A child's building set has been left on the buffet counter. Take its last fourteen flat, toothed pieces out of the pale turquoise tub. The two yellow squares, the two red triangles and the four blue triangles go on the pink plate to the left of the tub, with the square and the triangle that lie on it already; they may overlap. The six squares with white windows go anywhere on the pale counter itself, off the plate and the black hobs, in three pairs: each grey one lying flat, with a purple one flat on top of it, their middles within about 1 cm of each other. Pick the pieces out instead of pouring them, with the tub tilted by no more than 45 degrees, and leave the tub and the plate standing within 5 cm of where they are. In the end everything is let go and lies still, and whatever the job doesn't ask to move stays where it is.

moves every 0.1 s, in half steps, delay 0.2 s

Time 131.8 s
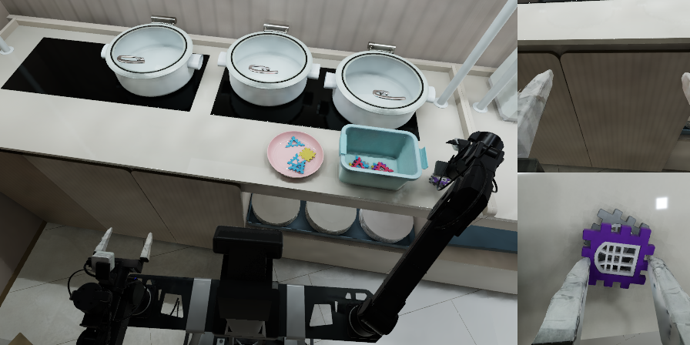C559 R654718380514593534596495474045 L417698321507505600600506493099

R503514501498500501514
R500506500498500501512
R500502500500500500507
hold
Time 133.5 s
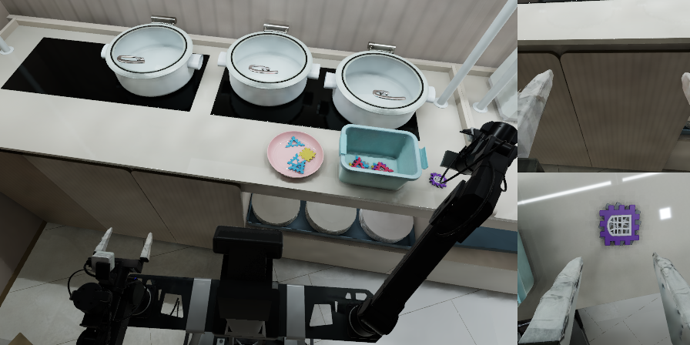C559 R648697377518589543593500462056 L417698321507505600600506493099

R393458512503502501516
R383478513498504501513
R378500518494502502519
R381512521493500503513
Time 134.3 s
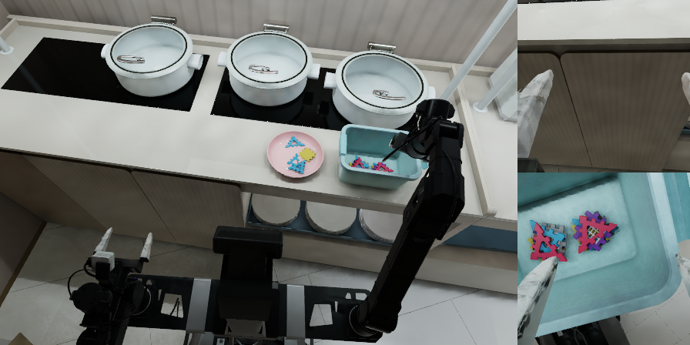C559 R610688382519589542589503454095 L417698321507505600600506493099

R481572518486500503500
R495566515487502501500
R501552513490502502500
R502544510492500501500
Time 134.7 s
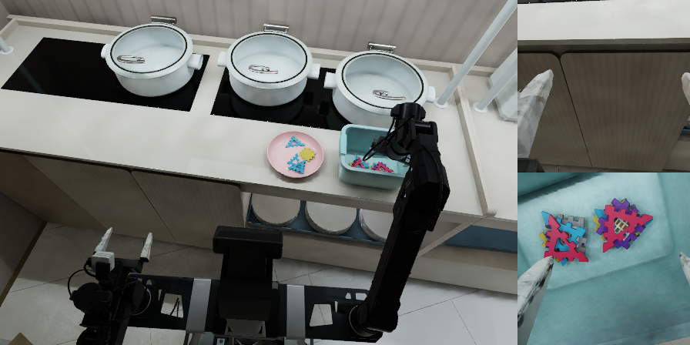C559 R603700386517592534588501453099 L417698321507505600600506493099

R503534507494500500500
R502524506496500501500
R501516502
R500508500
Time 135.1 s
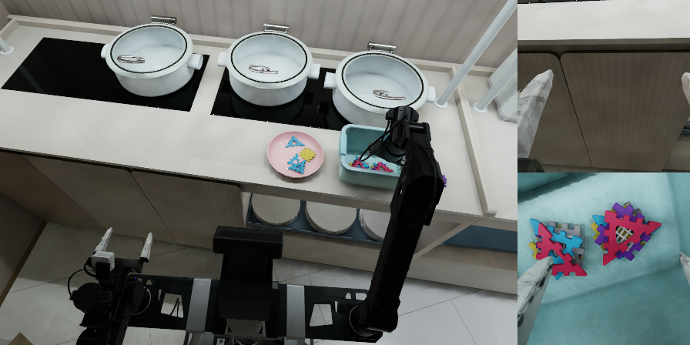C559 R603707388517594530588500453099 L417698321507505600600506493099

R500506500
R500504500
R500504500
R500504500
R500504500
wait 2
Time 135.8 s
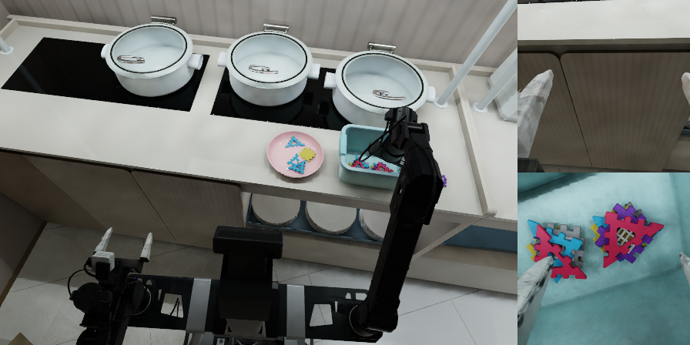C559 R603708388516594529588499453099 L417698321507505600600506493099

hold
hold
R507510519503512497460
R515520537507524491460
R516524541509530490473
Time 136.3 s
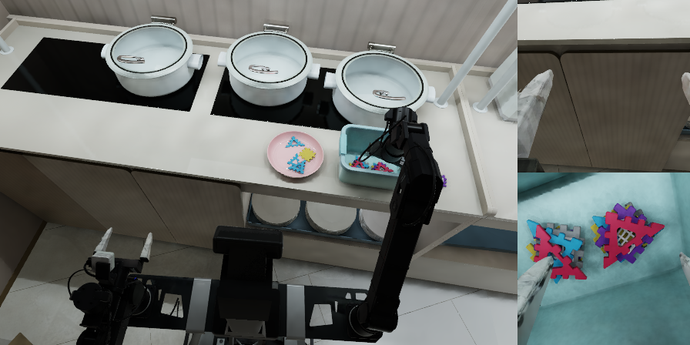C559 R604709388517594529587499451092 L417698321507505600600506493099

R509520535510532492492
R510512520509532495500
R508508510507532497500
R506506498504534499500
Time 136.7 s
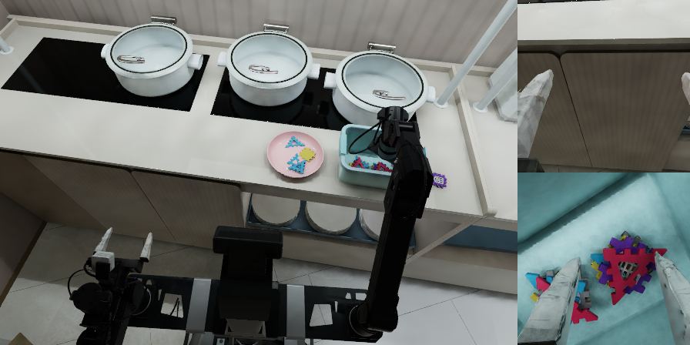C559 R607714394529591528574498432059 L417698321507505600600506493099

R505504492502536499500
R502510484499534503500
R500512483498532505500
R498516484495526508500
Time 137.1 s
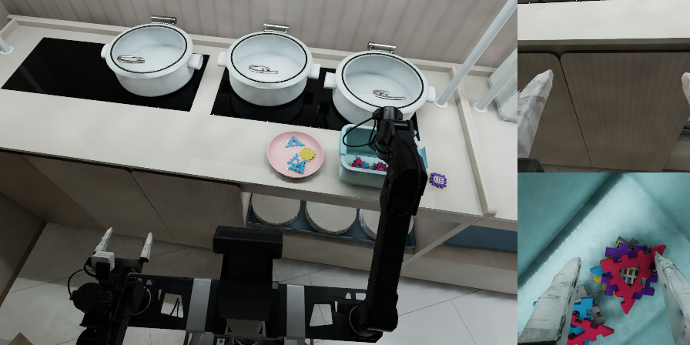C559 R609715393536591522553500416059 L417698321507505600600506493099

R495518487495518510500
R495516493497510510500
R496512495497502508500
R499506498
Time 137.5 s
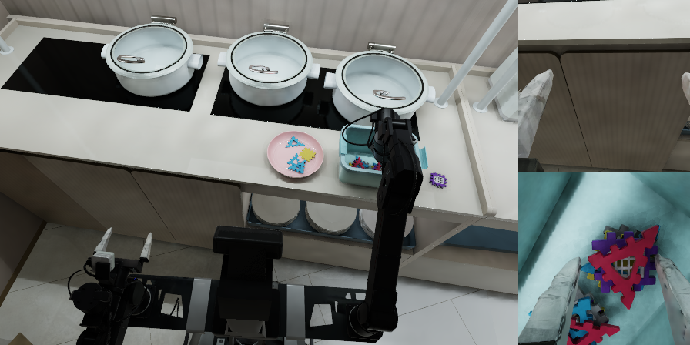C559 R607719390533593514539500408059 L417698321507505600600506493099

hold
hold
hold
R502498499499500503500
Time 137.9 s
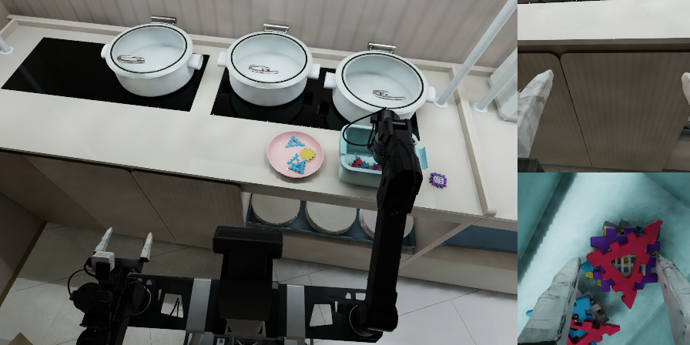C559 R607720390531594512539500408058 L417698321507505600600506493099

hold
R503500501501500502495
R500500500500500500495
R500500500498500501492
R500498500498500501492
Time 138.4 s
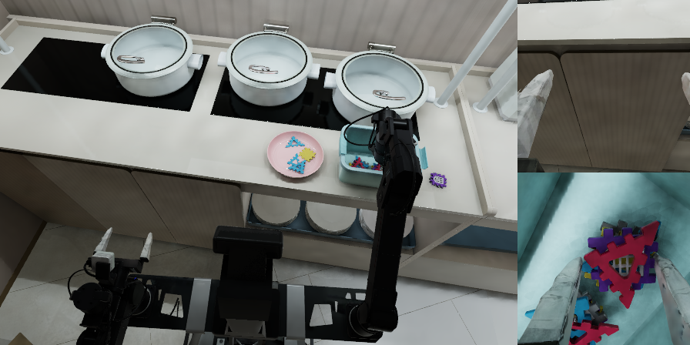C559 R607720390530595512538499408055 L417698321507505600600506493099

R499500503501500502492
R500500500501500502492
R499500498500500500492
R500500500500500500492
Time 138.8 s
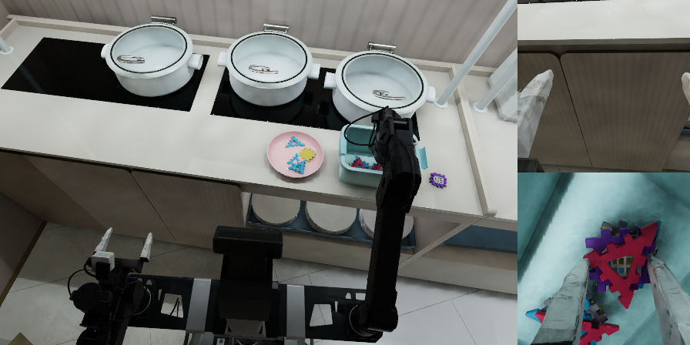C559 R607720390530595511538499408045 L417698321507505600600506493099

R500500500500500500495
R500500500500500500495
R500500500500500500506
hold
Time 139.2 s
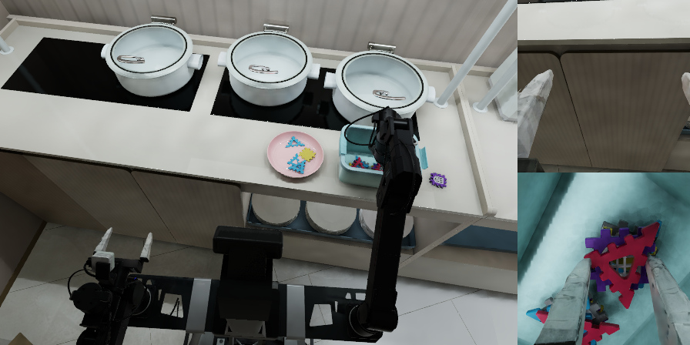C559 R607720390529595512538500408043 L417698321507505600600506493099

R499476509509496495504
R498452516516490487500
R487438522524482495500
R473440525526476507500
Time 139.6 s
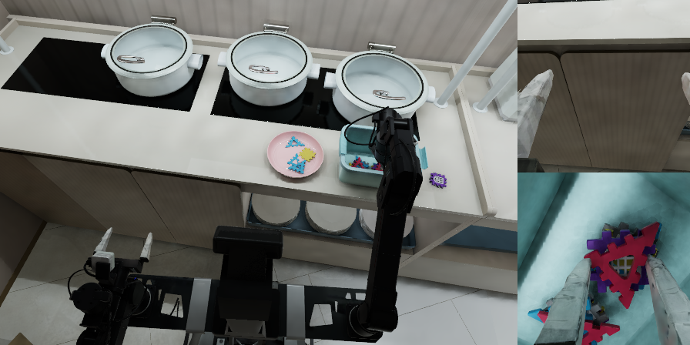C559 R608718391531594515539501408043 L417698321507505600600506493099

R467446519525476514500
R459448512521476515500
R443436497516474513500
R425426484511472511500
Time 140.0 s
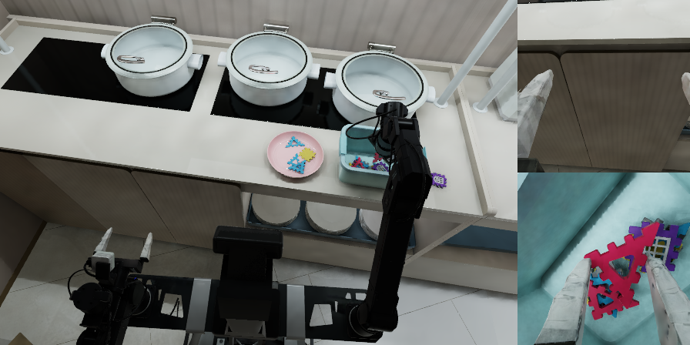C559 R602707396523591535553519417043 L417698321507505600600506493099

R408426478507472508500
R403432476507472506500
R394444481507470502500
R392454486508468499500
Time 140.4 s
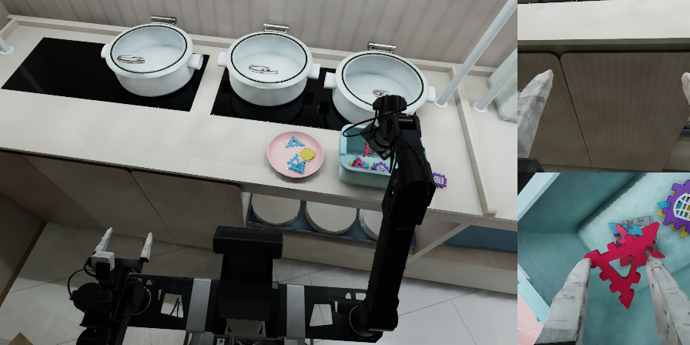C559 R587695393509589544565528430043 L417698321507505600600506493099

R384472494507466497500
R384484500507466497500
R383504507509464495500
R387524512508466493500
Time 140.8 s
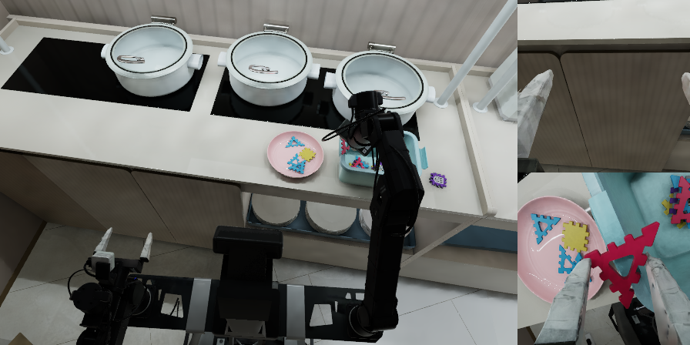C559 R566687392499587549579531447043 L417698321507505600600506493099

R392546514503468492500
R397560517503470490500
R412568522502472489500
R422572520501474487500
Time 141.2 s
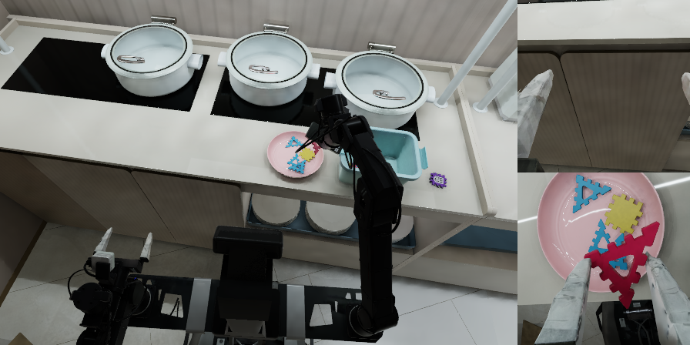C559 R544692394491584553590529468043 L417698321507505600600506493099

R437570520501480485500
R448568520500482483500
R458560519501484485500
R467552519501486487500
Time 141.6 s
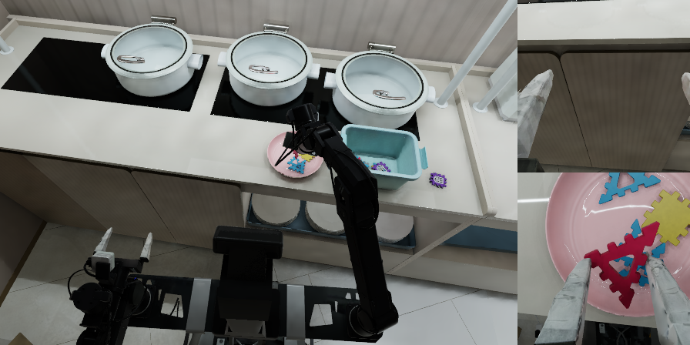C559 R530705398491585552597520484043 L417698321507505600600506493099

R478544515500490489500
R485538510500494494500
R491528505
R495520504497498499500
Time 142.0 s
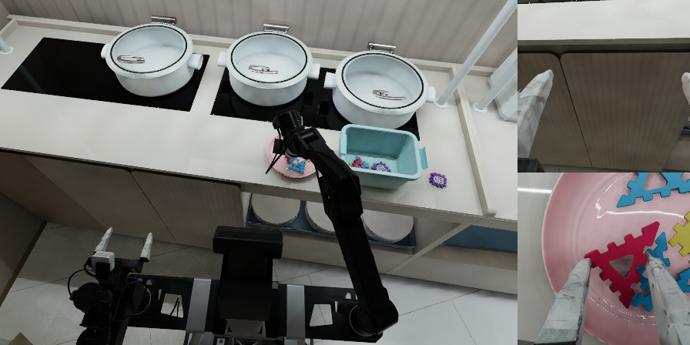C559 R525715402494586551599512492043 L417698321507505600600506493099

R498512501497498499514
R498506501499500498512
R500500500499500498507
hold
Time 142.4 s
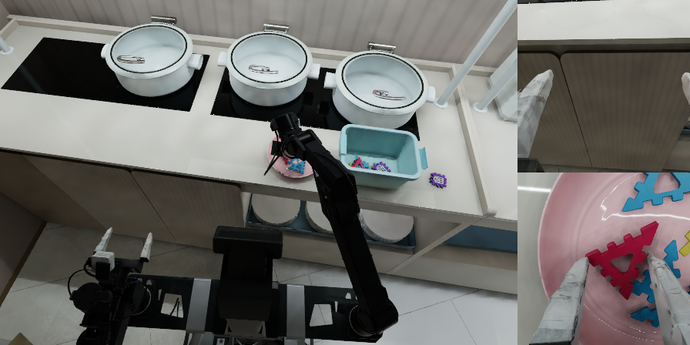C559 R524719403494586551599511493050 L417698321507505600600506493099

hold
hold
hold
R507476495504498499500
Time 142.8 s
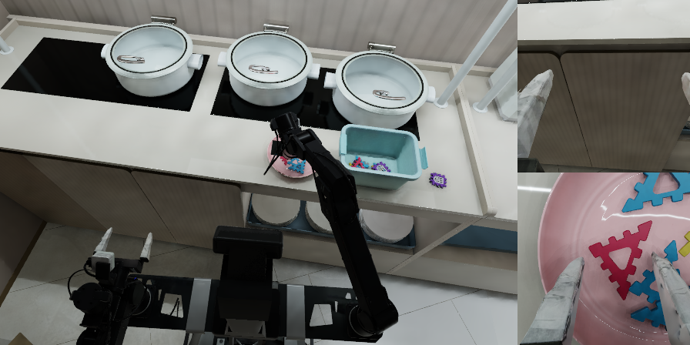C559 R524719403495586551599510493054 L417698321507505600600506493099

R513452490506496498500
R535424484507494495500
R551410482506492493500
R573408478503492492500
R583414476501490491500
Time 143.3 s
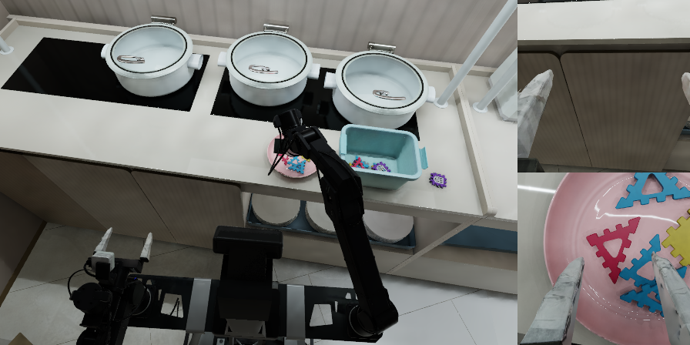C559 R527710401495585553600507498054 L417698321507505600600506493099

R587422477500490494500
R588432478500492496500
R599446479499496496512
R607456478497496497512
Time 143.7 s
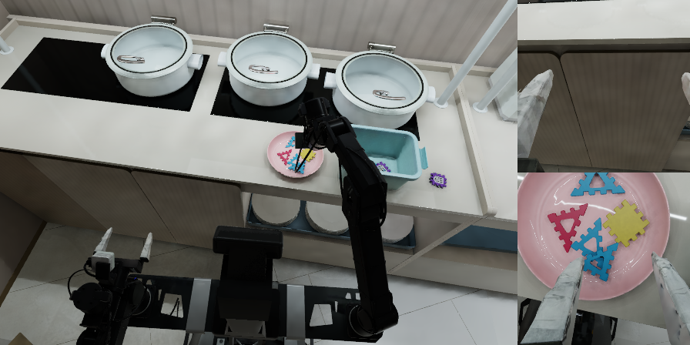C559 R542695396496585552600501507054 L417698321507505600600506493099

R616470478494498496519
R620480477492500497514
R616494478493500498519
R614500479493502498513
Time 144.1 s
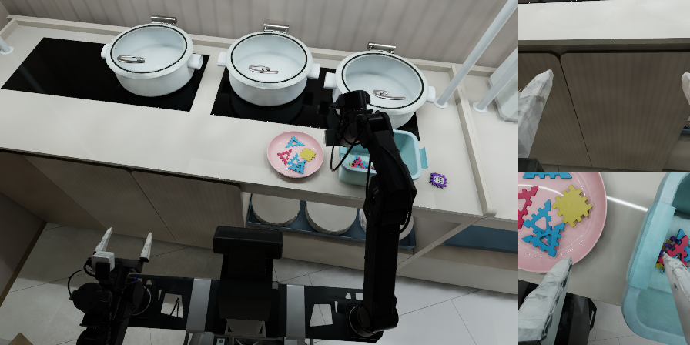C559 R563687392496587549599498512074 L417698321507505600600506493099

R598522481493502498515
R581540483494502500510
R552558486494504502505
R531566490494504502500
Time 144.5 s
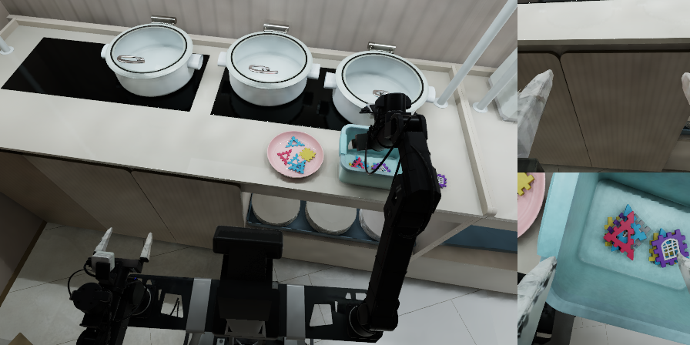C559 R583689388496589545599497513096 L417698321507505600600506493099

R510566494490502502500
R504560499490504502500
R500548506492504501500
R500542504490502502500
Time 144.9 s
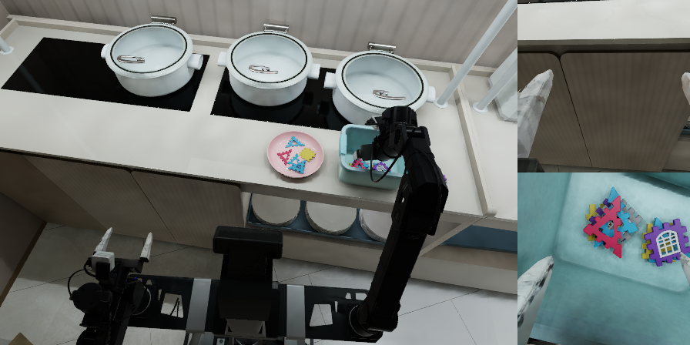C559 R589701387496591542599499512099 L417698321507505600600506493099

R500530504492502501500
R500522504
R500508504
hold
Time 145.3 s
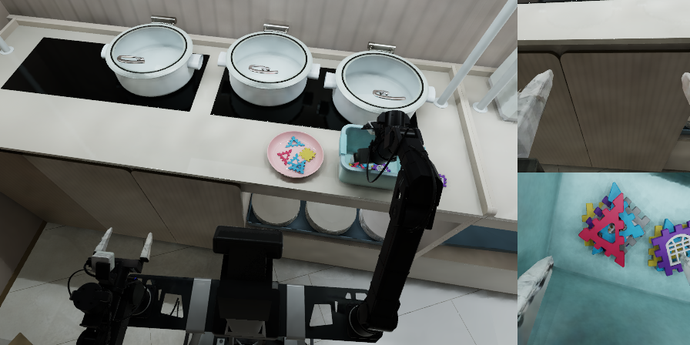C559 R589708388496593536599500511099 L417698321507505600600506493099

hold
hold
R506512515501508508460
R510524531504516516460
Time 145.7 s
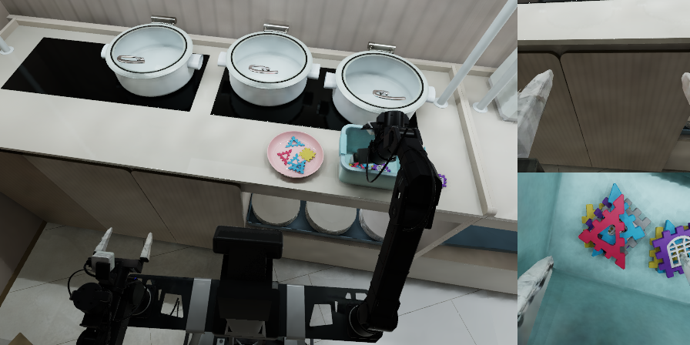C559 R589709388496593536599500511099 L417698321507505600600506493099

R499530526498504507472
R490528513492488495490
R481522501487480490500
R478522493486480491500
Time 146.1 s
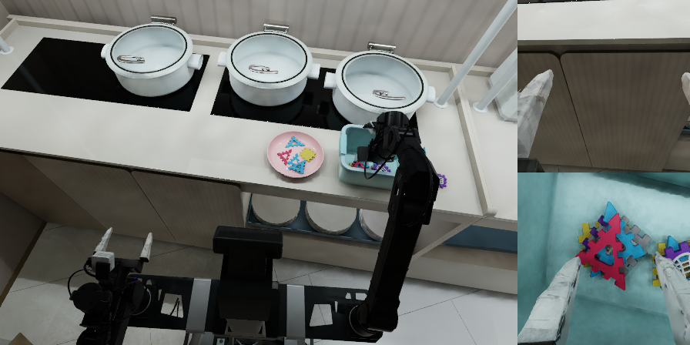C559 R589713392493593536600505506058 L417698321507505600600506493099

R487520490486486492500
R493518492487492494500
R498514494492496497500
R499512498495498498500
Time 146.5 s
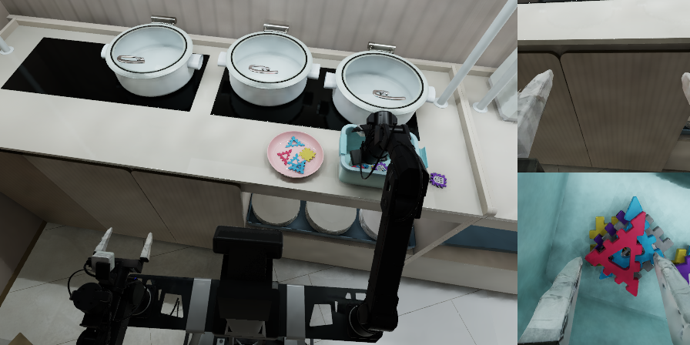C559 R586718391495596526599500517056 L417698321507505600600506493099

R499506498
hold
hold
hold
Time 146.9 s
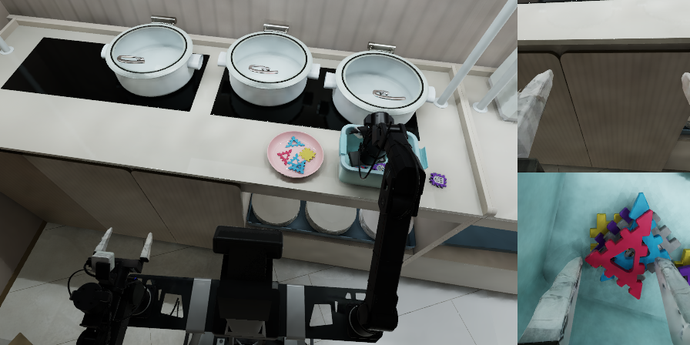C559 R586720390496597523598500518056 L417698321507505600600506493099

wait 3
R501500497498500501500
R500502496494500500500
R502502499496500500495
R501502502497500499495
R500500500500500500492
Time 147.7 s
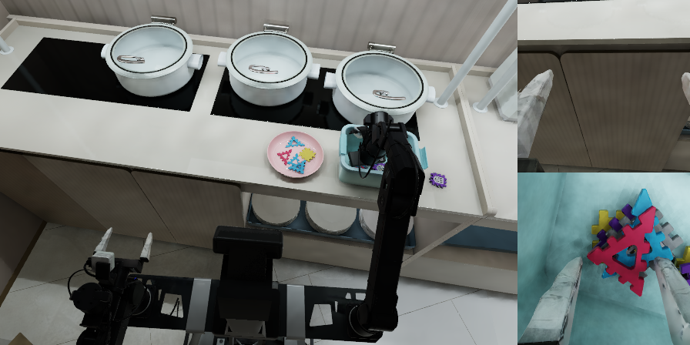C559 R585720390496598521598500518055 L417698321507505600600506493099

R500500500500500500492
R500500500500500500492
R500500500500500500492
R500500500500500500492
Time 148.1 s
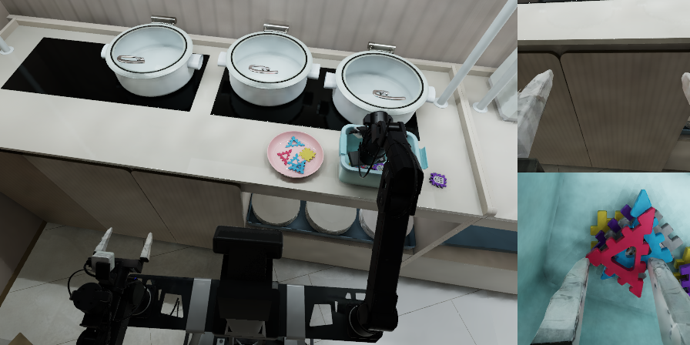C559 R586720390497598520598500518045 L417698321507505600600506493099

R500500500500500500492
R500500500500500500495
R507474502504500500494
R511450502509500501504
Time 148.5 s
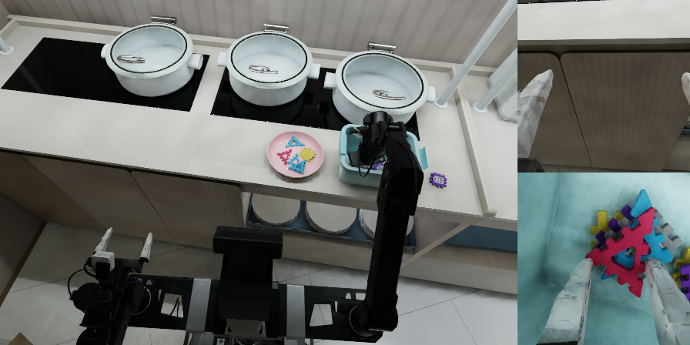C559 R586720390497598520598500518041 L417698321507505600600506493099

R525420510519504499500
R536402514525506499500
R505392502527504498500
R469392491526500496500
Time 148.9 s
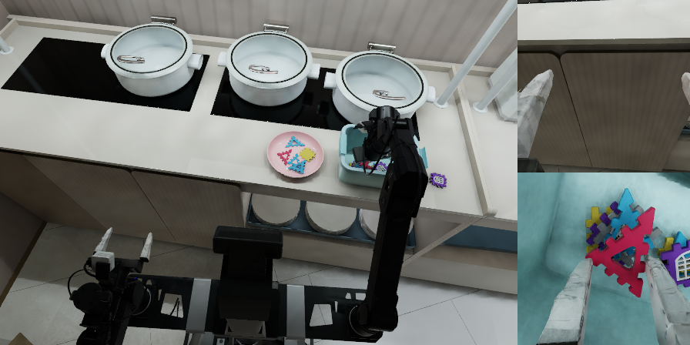C559 R588711391497596527598498517041 L417698321507505600600506493099

R425408484523496498500
R404430484518496502500
R391460489510496505500
R386476495507496508500
